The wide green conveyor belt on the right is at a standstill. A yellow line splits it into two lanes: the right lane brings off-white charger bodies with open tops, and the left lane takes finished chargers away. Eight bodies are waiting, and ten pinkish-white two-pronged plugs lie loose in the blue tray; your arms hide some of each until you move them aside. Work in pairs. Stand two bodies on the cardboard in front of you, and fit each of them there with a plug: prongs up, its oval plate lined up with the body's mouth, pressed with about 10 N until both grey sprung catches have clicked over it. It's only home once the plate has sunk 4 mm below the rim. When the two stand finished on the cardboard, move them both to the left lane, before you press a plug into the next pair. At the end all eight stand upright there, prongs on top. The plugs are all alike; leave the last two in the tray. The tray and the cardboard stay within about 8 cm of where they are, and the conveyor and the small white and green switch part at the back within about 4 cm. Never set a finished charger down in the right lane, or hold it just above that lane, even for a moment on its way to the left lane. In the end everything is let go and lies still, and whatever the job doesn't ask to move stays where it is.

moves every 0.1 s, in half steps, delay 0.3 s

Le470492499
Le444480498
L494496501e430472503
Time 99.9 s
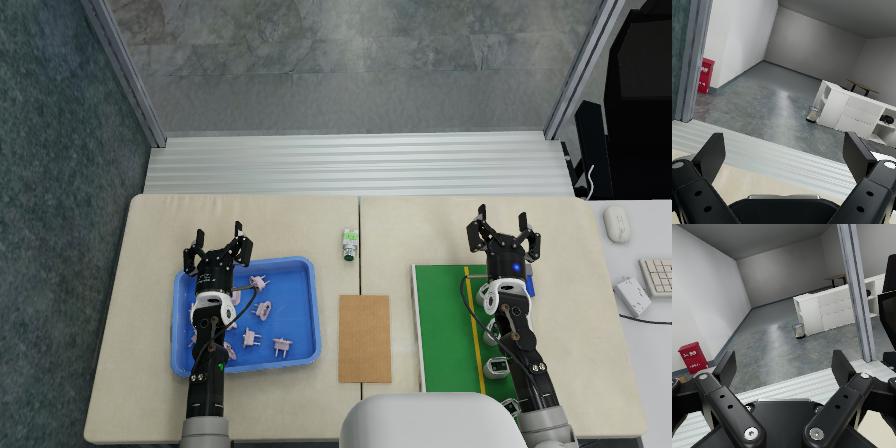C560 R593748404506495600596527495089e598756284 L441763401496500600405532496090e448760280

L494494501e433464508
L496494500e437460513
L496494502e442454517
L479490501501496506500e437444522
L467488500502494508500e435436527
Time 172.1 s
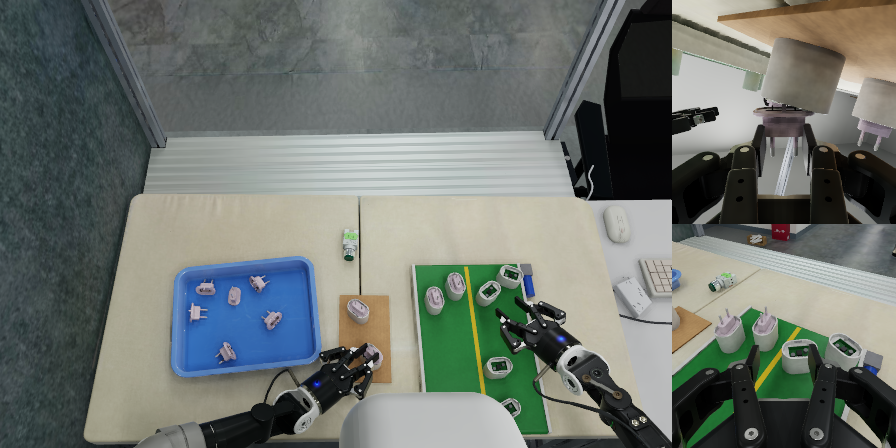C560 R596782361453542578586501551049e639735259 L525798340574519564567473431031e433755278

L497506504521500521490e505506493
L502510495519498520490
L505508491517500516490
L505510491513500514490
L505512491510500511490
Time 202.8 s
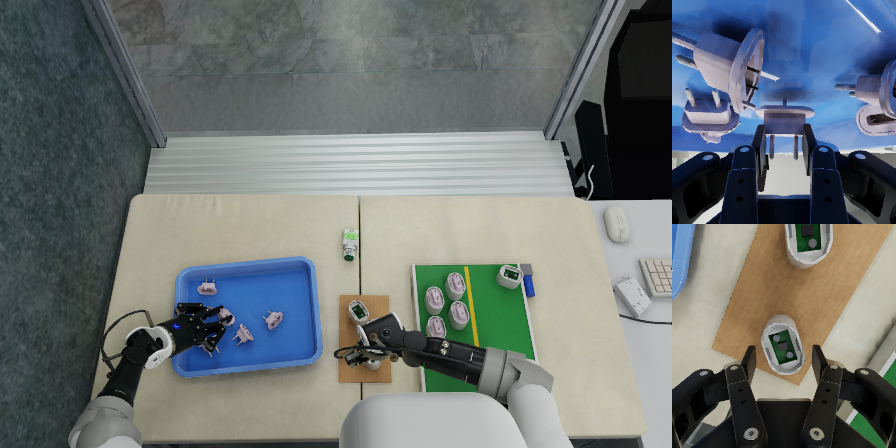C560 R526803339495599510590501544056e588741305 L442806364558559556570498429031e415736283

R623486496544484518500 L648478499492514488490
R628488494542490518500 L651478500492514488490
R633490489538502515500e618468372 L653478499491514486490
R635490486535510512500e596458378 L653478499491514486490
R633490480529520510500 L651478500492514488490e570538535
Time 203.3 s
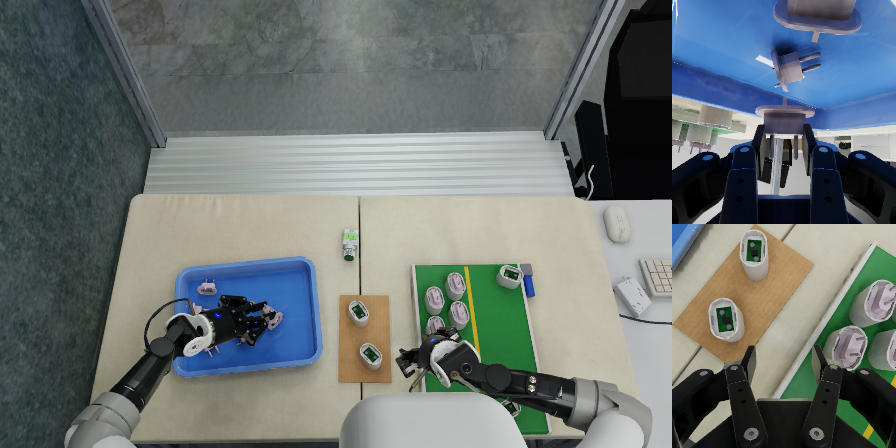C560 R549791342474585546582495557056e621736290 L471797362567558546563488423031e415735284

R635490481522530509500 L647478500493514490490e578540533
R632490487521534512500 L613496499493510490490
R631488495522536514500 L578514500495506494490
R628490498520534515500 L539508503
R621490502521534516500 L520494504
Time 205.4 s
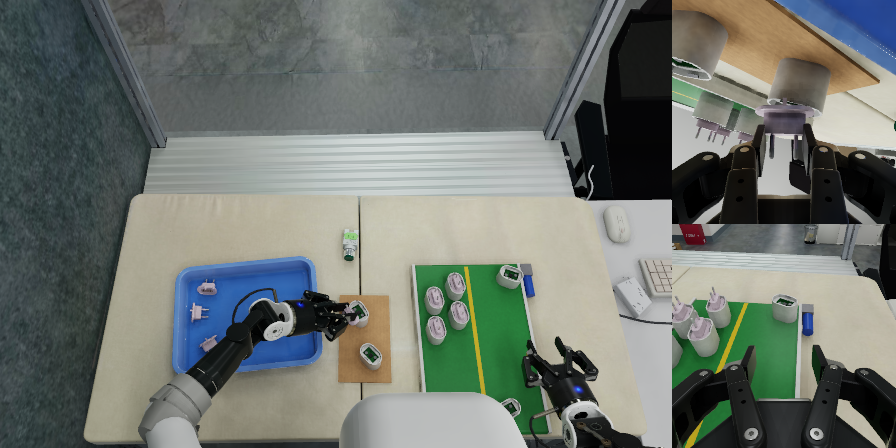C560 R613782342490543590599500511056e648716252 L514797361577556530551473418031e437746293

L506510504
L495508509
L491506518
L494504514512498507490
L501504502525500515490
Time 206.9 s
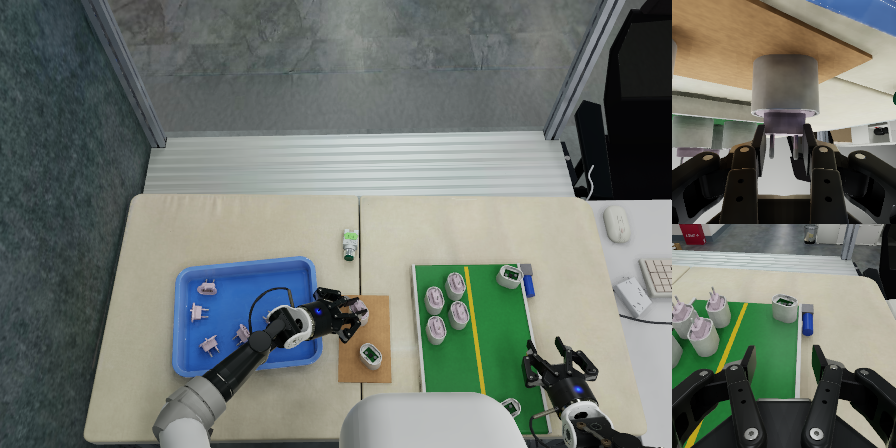C560 R613782342490543590599500511056e648716252 L519800366571556543553499415031e442749293

L496506497
L496506497
L496506497
L496506497
L496506497
L496506497
L496506497
L496506497
L496504497
L499502498499500503519
L500498500499500503519
L501494502500500500515
L503490505
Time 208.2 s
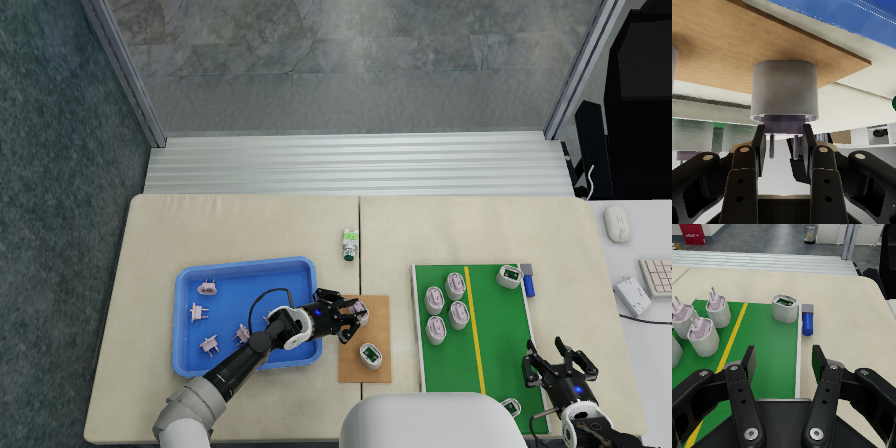C560 R613782342490543590599500511056e648716252 L519802366570557543553499415033e442749293

L485468496
L468448489
L421448483498498505500
L389456473494496512500
L366480476493494517500
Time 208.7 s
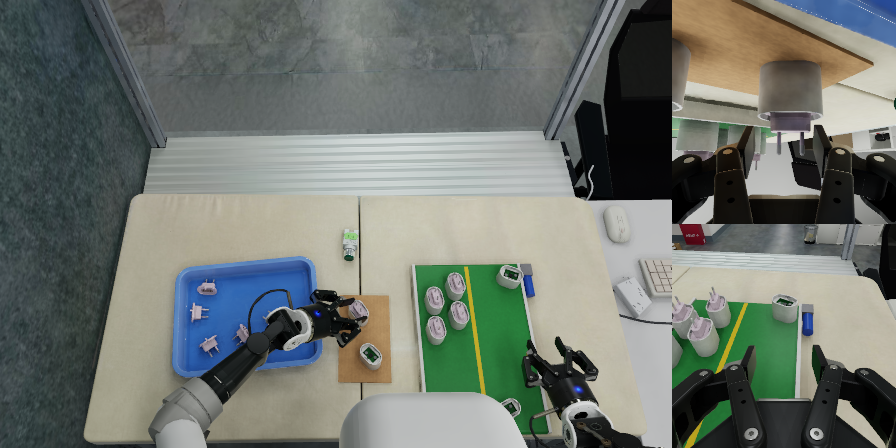C560 R613782342490543590599500511056e648716252 L517799364570558542552499415049e439748292

L363502478489494519500
L362510480489494519500
L364510481489494519500
L363510478489494519500
L363510479489494519500
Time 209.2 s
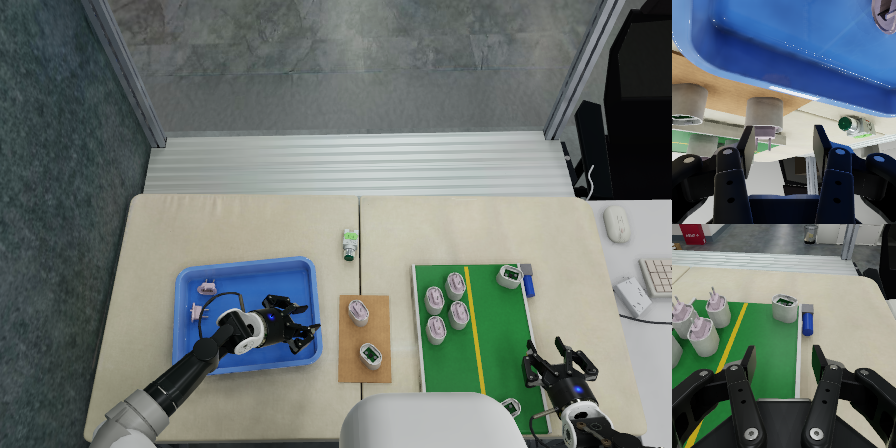C560 R613782342490543590599500511056e648716252 L492795357561569539555499416049e421741284

L366512480489494519500
L371514482489494519500
L409524491491496513500
L445532500495498507500
L482518504
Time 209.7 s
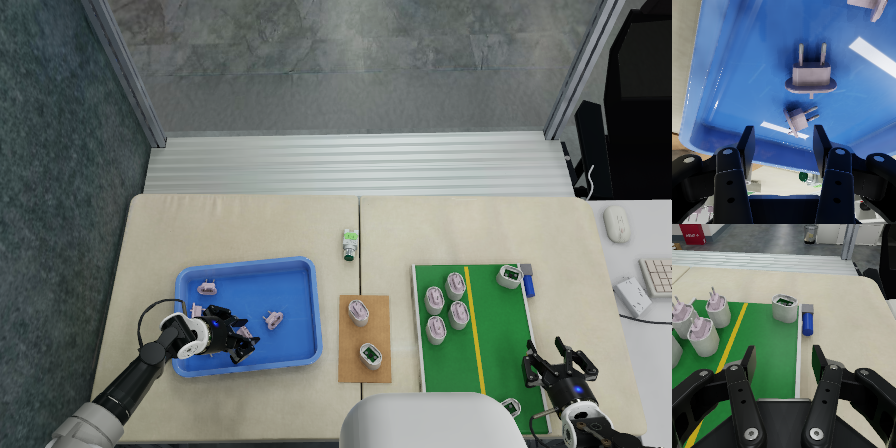C560 R613782342490543590599500511056e648716252 L455800350545583532559499419049e408731277

L501500506e504510498
L508492507e503508496
L506496504
L504496505
L505494506
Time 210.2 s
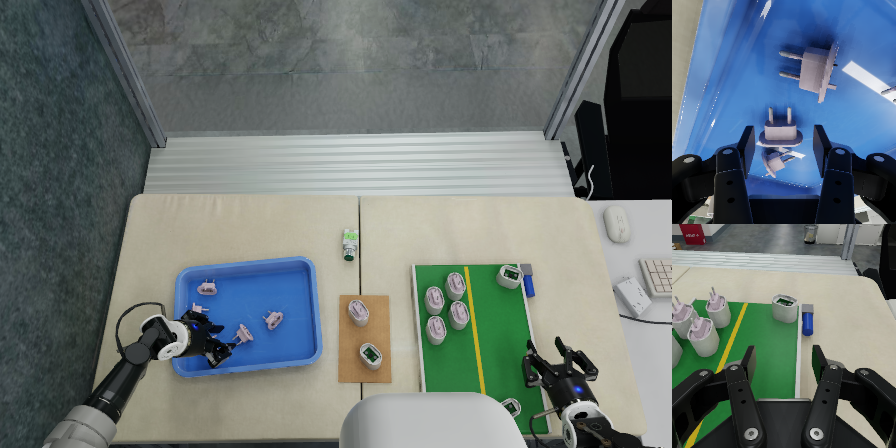C560 R613782342490543590599500511056e648716252 L444806348540587529560499420049e407730276

L504494505
L502496504
L502496504
hold
hold
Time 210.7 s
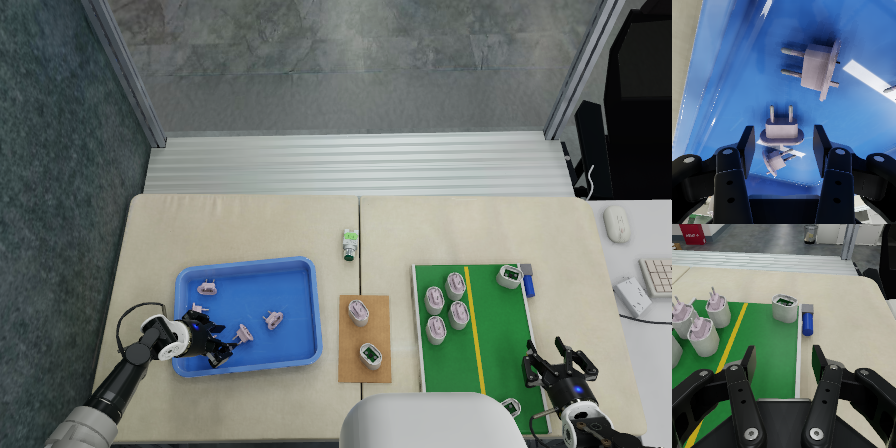C560 R613782342490543590599500511056e648716252 L445805348541587529560499420049e408731276

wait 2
L514524506500496500500
L527546514500494500500
L529548510
L521538507
L509520505500498500467
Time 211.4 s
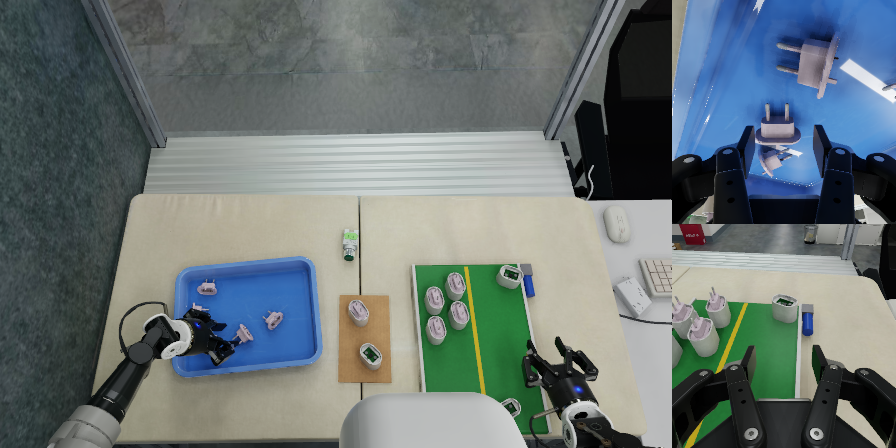C560 R613782342490543590599500511056e648716252 L445806350540586530561500421049e408732277

L505506502500500500467
L500502500501500502478
L500500500500500500486
L499500498500500500486
L499502498500500500486
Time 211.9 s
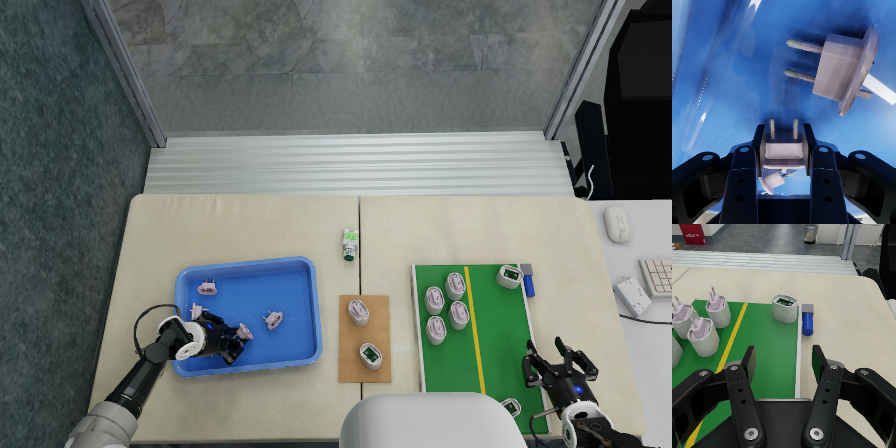C560 R613782342490543590599500511056e648716252 L449814352540586531562499422031e413736279

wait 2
L502474499505504502490
L505446497510508502490
L514436498528526507490
L525442497545542511490
L533462491553546517490
L534482488555546522490
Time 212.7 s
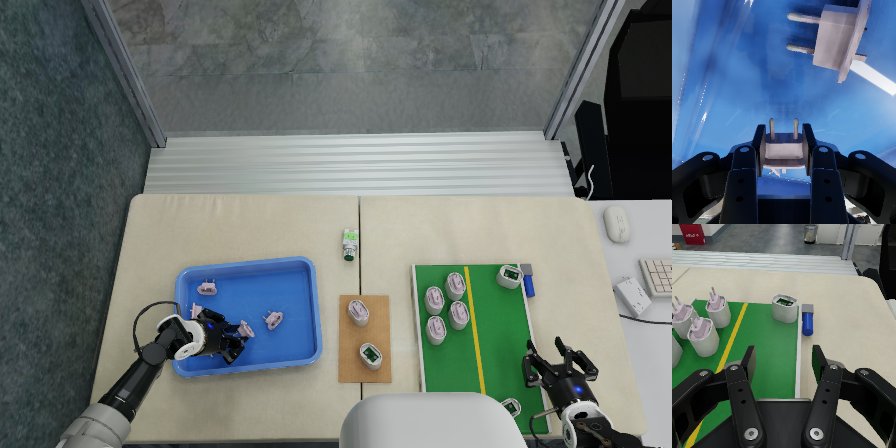C560 R613782342490543590599500511056e648716252 L451807352541585534557506418031e410734277

L540494485552544526490
L542496486551540528490
L551496486553540532490
L557496486552540535490
L571496486550542534490
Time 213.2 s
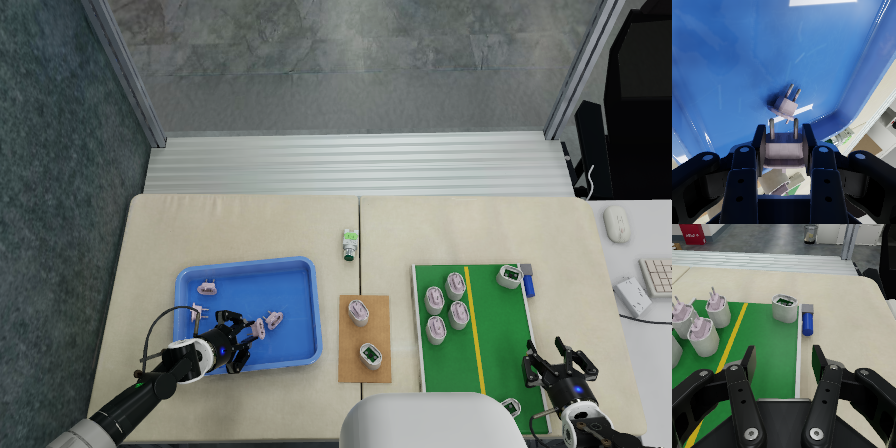C560 R613782342490543590599500511056e648716252 L460799351543570556515556419031e406731271

L579494489548542535490
L585492488545542534490
L592490489544544532490
L591490487547542533490
L590488483549542532490
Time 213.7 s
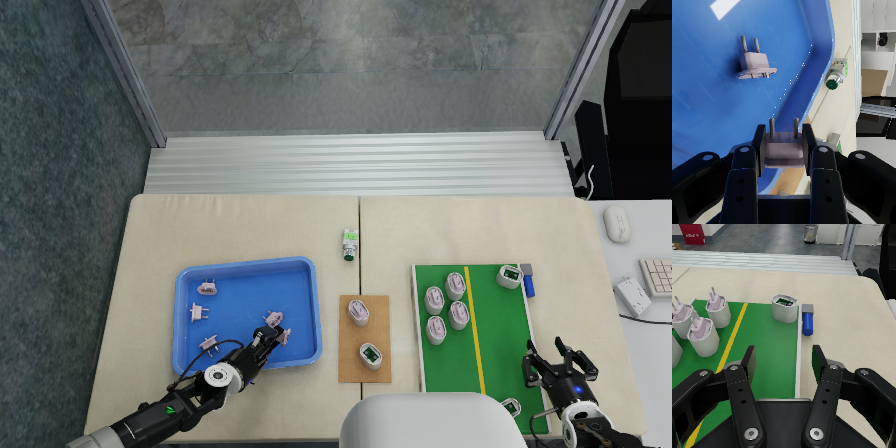C560 R613782342490543590599500511056e648716252 L475798348546555569465583457031e408736270

L586490476551542531490
L583490473552540530490
L579494471552538530490
L578492469554538529490
L575496471555534527490
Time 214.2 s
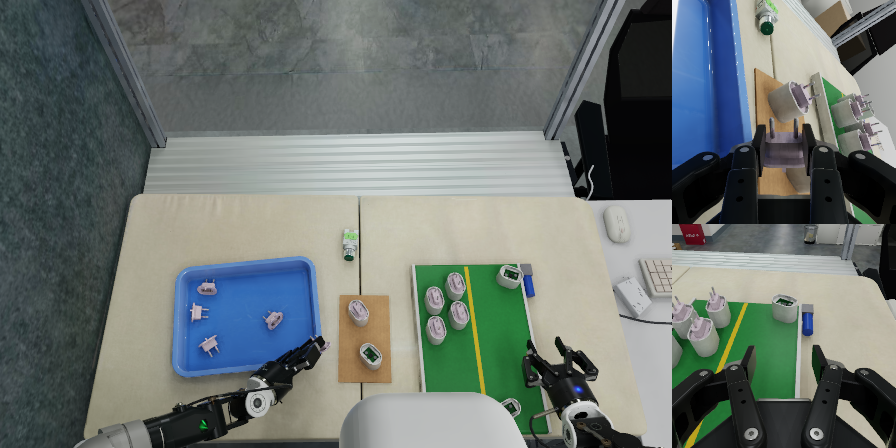C560 R613782342490543590599500511056e648716252 L495796344558541571435576509031e415741276

L573500471554532525490
L558512477540522518490
L540518485528514513490e533524504
L521512492514508506490
L507506497
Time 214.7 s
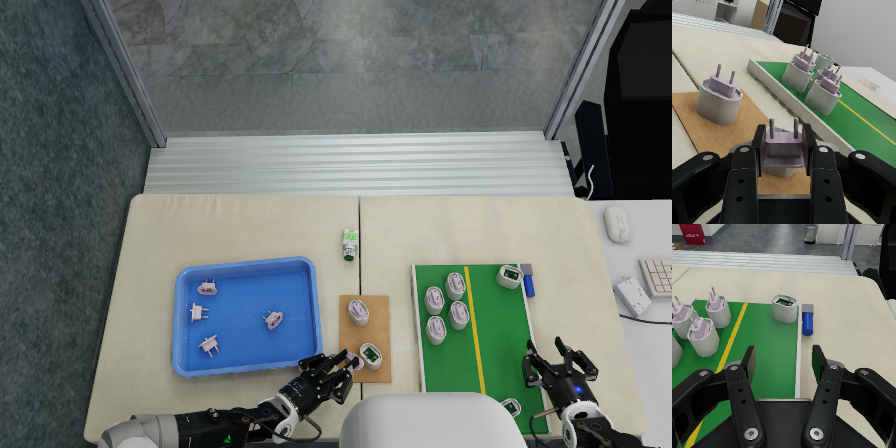C560 R613782342490543590599500511056e648716252 L515796336573522565432535564031e423746282

hold
hold
L517500516
L531500532
L534496533
L526498527
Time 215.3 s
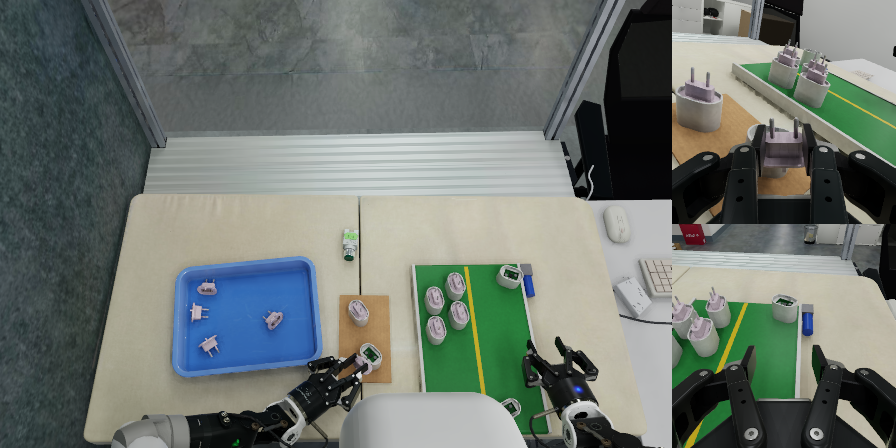C560 R613782342490543590599500511056e648716252 L519798335575520563434526570031e428748282

L514506515
L505510506
L495508509
L488506512
L491504509511500508490
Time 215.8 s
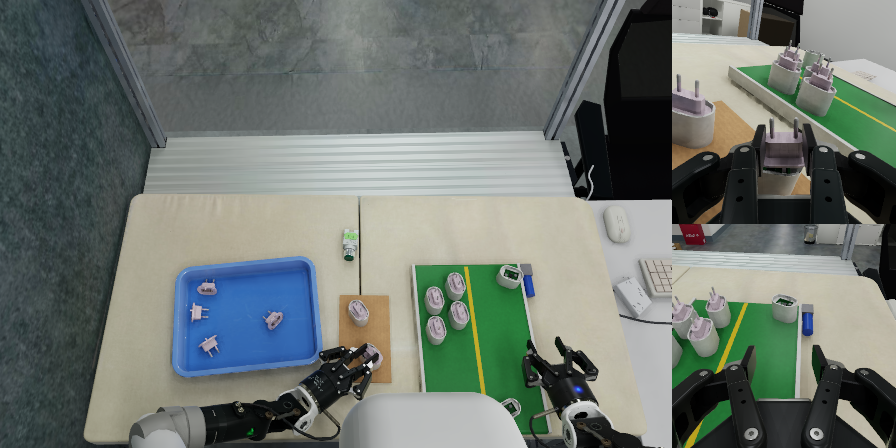C560 R613782342490543590599500511056e648716252 L524799340575520563434526571031e433750286

L495504504520498519490
L501506497521500521490
L504508494518500518490
L502512495513500514490
L502514495510500511490
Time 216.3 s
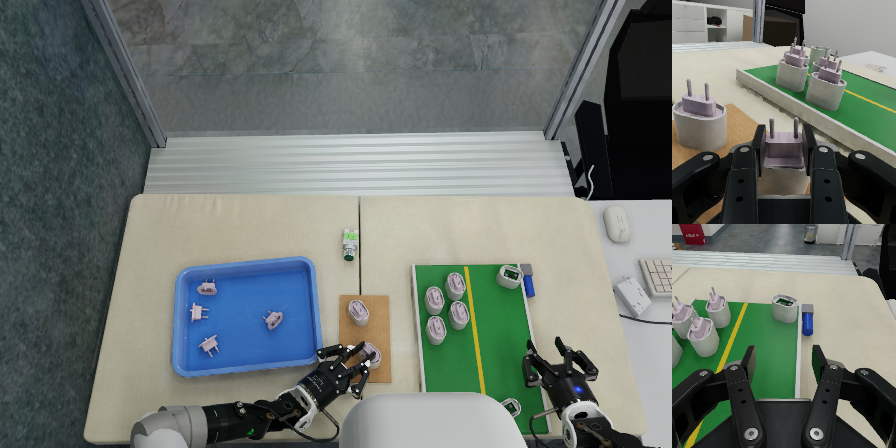C560 R613782342490543590599500511056e648716252 L523800342573520565432514572031e434750286

L500514496503500507490
L498514496
L498510496
L498508496
L498508496
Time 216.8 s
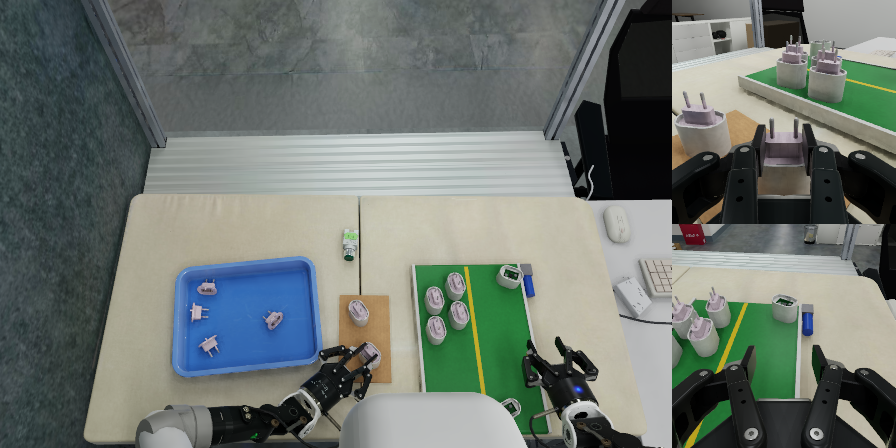C560 R613782342490543590599500511056e648716252 L523801341572519567432500573031e436751287

L498508496
L498506496
L498506496
L498508496
L498508496
L498506496
L498506496
L498506496
L498506496
L498506496
R475494499493494499500 L499502498498500501519
R448490498486490498500 L501498502498500501519
R414490502476482496500 L501496502500500500515
R390496502469476495500 L500494504
R379492507471476494500 L481478493501500502500
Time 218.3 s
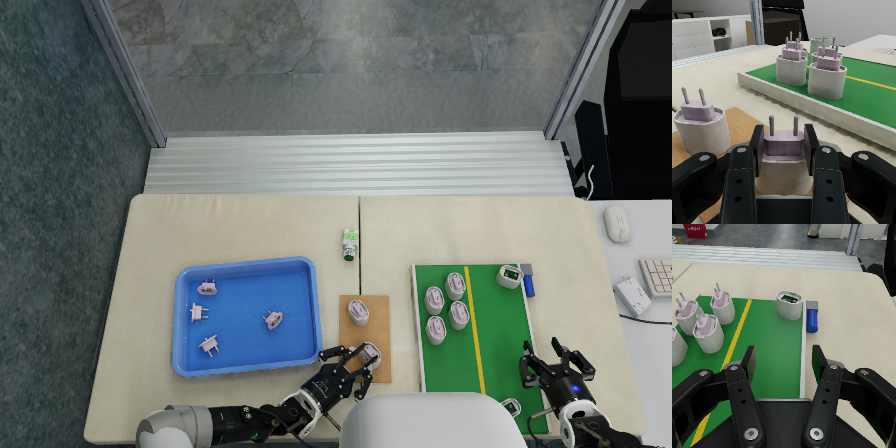C560 R609782341489546588599500513056e648717254 L523802341572520567432501573040e435751287

R380492509472476493500 L464460482499498503500
R374492510472474493500 L427460500485492516500
R373492508473474491500 L400468519472488529500
R364492508472474487500 L389476547466484536513
R359494508469472486500 L393488558465484539513
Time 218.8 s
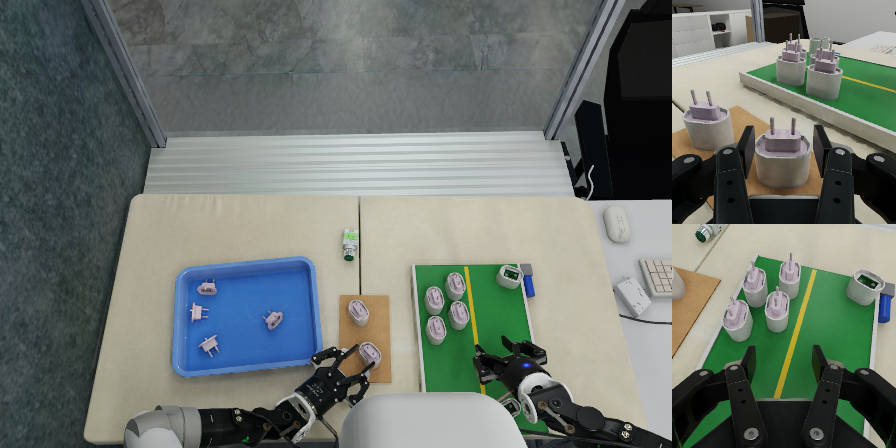C560 R582783340477571566595500532056e642724266 L519799338570526566431502572049e430747286

R357492511471470485500e387534621 L398488565465484537509
R360492510472470483500e373522615 L399486567462482536500
R360498505473472482500 L402486568460482533500
R365502505474472479500 L402486569460484533500
R400516504481478485500 L405490566461484530500
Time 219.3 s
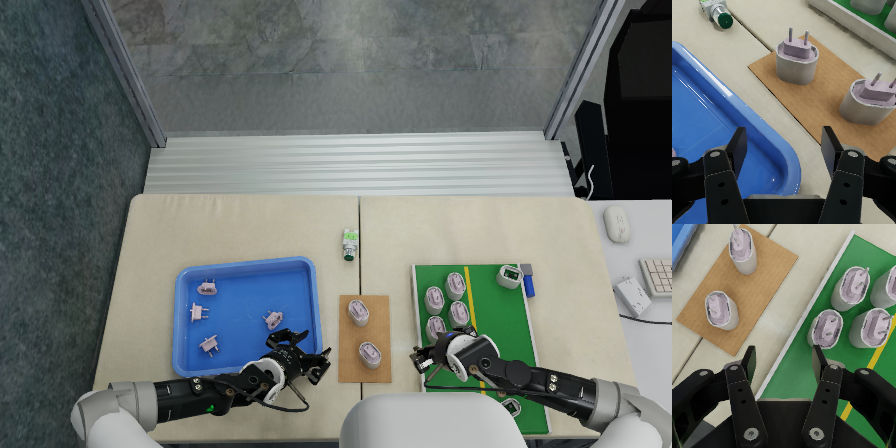C560 R550785340477591535584500554056e621734293 L492799346545570556421502562061e417729291

R431528504489486492500 L415494563462484527500
R470524499495494494500 L443510548474490519500
R488506497e487484515 L471522536485496510500
Re502482513 L491518513493498503500
R503498505 L501504506
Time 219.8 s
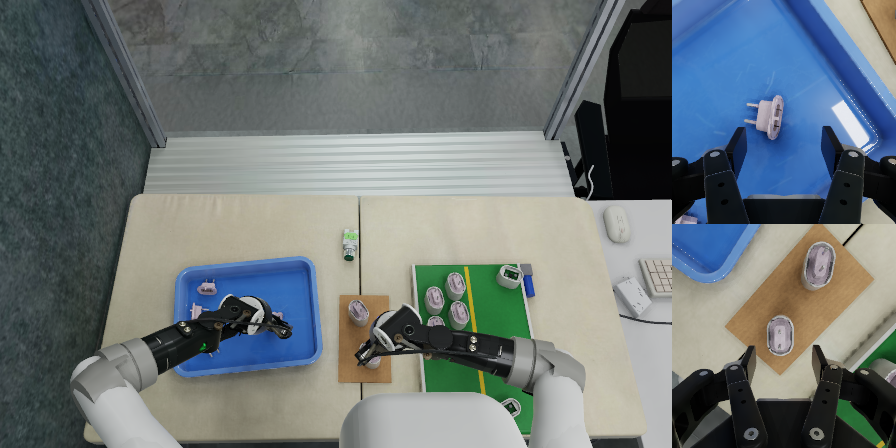C560 R526789341485598516574500567056e595735309 L468800358517594528413501549061e420718300

L504498503
L504498503
L504496503
L502496504
L502498504
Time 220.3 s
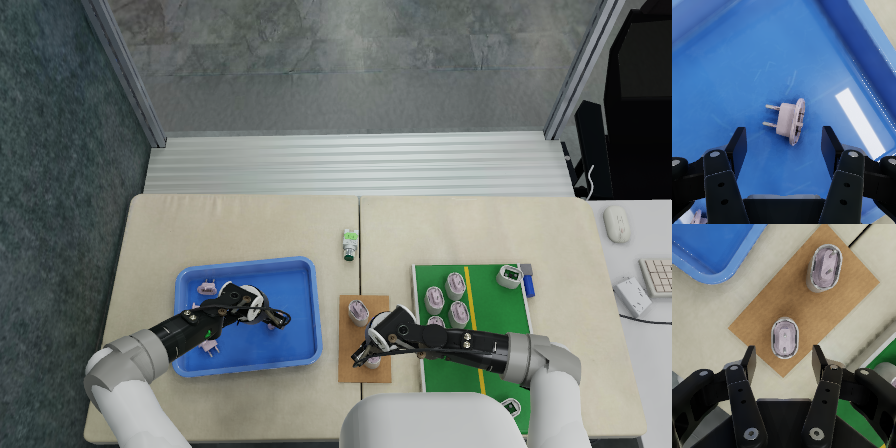C560 R524790340486598515573500568056e593733311 L465803362512597522412500547061e424719304

L502498504
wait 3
R500528500500504500500 L502524504
R499558503500506500500 L503550507
R496584497498504501500 L504554500
R495594498498504501500 L505542496
R496572495 L503522496498500501460
R495544494 L502510495498500501460
R495518498500500500465 L498502496500500500460
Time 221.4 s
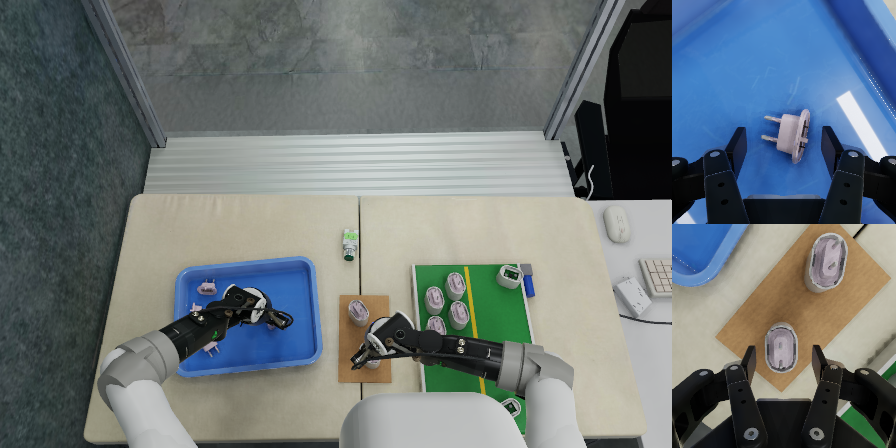C560 R524802342486598516576500565056e592737308 L465810364512596523412500547061e428722305

R496506497500500500465 L498502496500500500476
R497500499500500500476 L496504497498500501488
R497500499500500500485 L498504496498500501489
R497500499500500500485 L500502496500500500489
R499500498500500500485 L498502496
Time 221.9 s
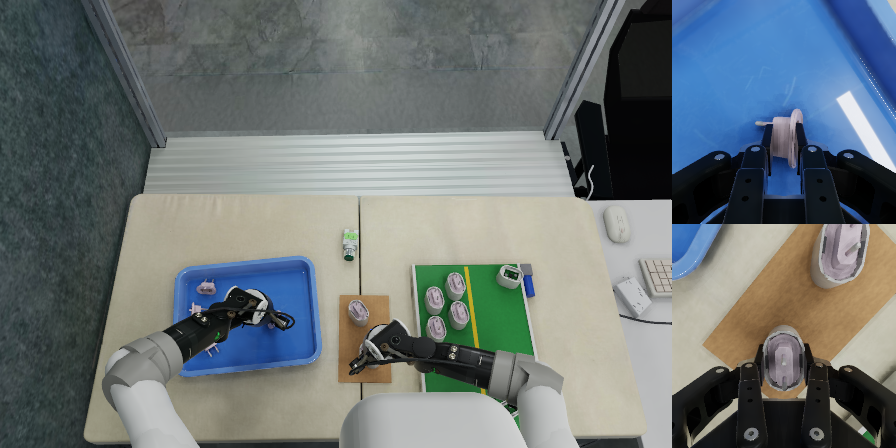C560 R524810342487598516576500565037e589741306 L466812364512596523412500547019e429723305

L498502496
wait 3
R502472499 L499480494500494500490
R503444501 L500458491501488497490
R514404511 L502452490512468492490
R527380514503498501490 L501462484517450489490
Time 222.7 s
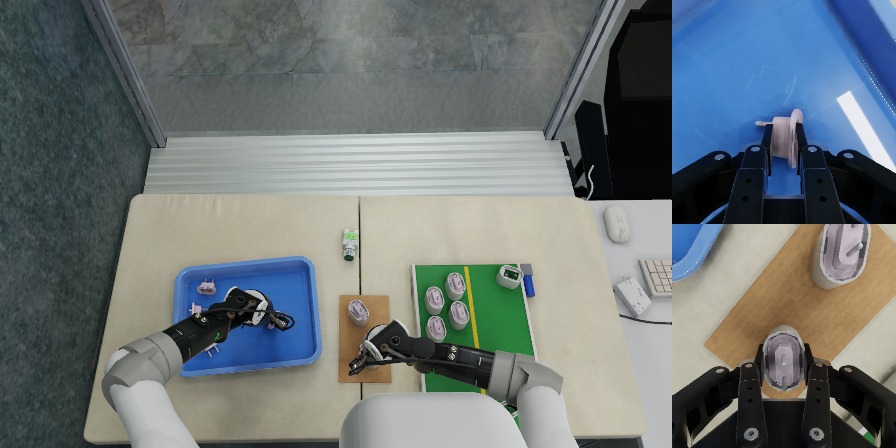C560 R524809341487598515576500565037e590740306 L465812363512597523412500547019e428723304

R559382525506496504490 L484482463513440489490
R585398530506494504490 L467490460511436490490
R615428527505502502490 L435496462501440497490
R627446523507510501490 L413498467491444500490
R635472508505526497490e604454454 L434494487492456502490
